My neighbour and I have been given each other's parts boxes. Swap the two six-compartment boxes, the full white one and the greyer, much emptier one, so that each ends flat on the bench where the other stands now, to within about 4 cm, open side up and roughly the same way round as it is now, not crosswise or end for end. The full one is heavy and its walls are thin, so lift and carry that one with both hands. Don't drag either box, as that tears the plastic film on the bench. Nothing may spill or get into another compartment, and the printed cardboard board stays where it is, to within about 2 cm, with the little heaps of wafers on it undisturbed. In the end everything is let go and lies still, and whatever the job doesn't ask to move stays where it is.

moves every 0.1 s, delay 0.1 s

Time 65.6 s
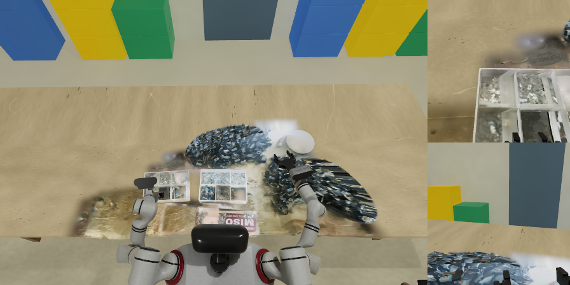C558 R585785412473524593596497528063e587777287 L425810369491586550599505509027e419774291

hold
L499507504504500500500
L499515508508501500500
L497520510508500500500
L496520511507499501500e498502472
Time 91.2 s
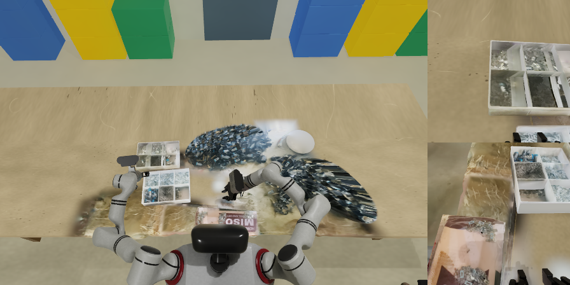C558 R515802363442582499490495599025e597743326 L404809399495585552600501508026e401754305

R524498501 L503500508
R524498501 L504500509502501501500
R530495500 L503500512503500501500
R539496501 L504500514504500501500
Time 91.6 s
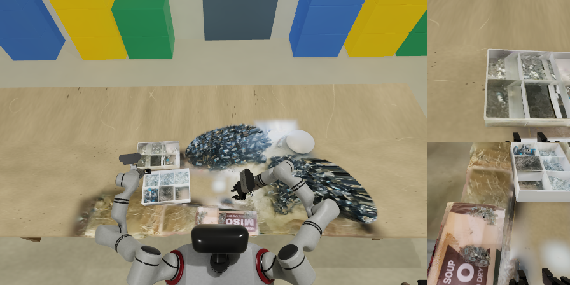C558 R526800363442582499490495599025e602742322 L405809403494583555600502509026e403754307

R523498501e508500492 L503500509
R523498501e507500493 L502502507502500501500
R529496500 L502501510502500501500
R539496500 L504501512502501501500
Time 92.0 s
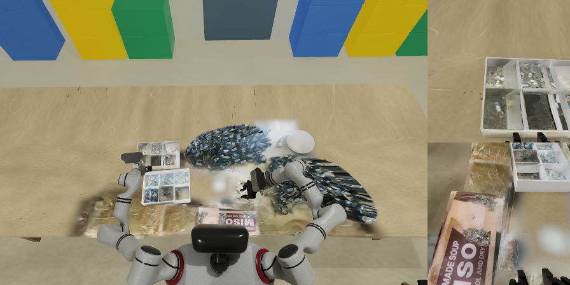C558 R537799364442582499490495599025e607740318 L406809407493581558600503509026e405755308

R524497500 L502500508
R523497500 L502501506502500501500
R530495501 L502501508
R538496501 L503501509502500501500
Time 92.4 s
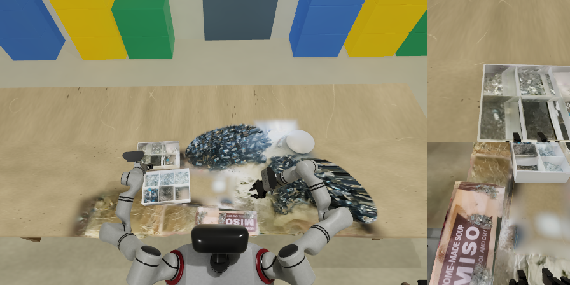C558 R549798364442582499490495599025e610738315 L407809410492579560600503509026e406756309

R523497500 L502500506
R519497500 L502501504
R521496500 L501501504501501500500
R523497501 L502500505
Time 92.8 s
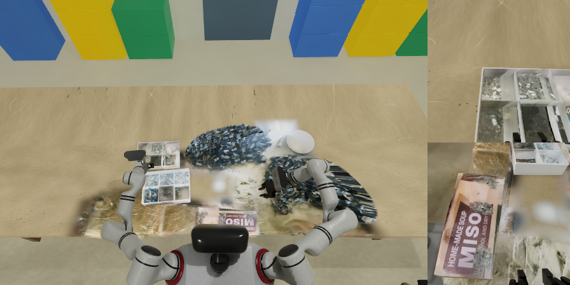C558 R559796364442582499491495599025e613736313 L408809413492578562600504508026e407756310

R518497500 L501501503501500501500
R515497500 L501501502
R509498500 L502500502
R508499500 L501500502
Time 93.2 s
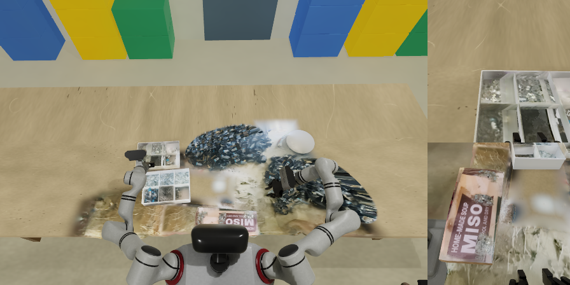C558 R565796364443582499491495600025e614734313 L408809414491577563600505508026e408756310

R507498500 L501501502
R508498501 L501501502
R508498501 L501500502501500500500
R507498501 L501500502
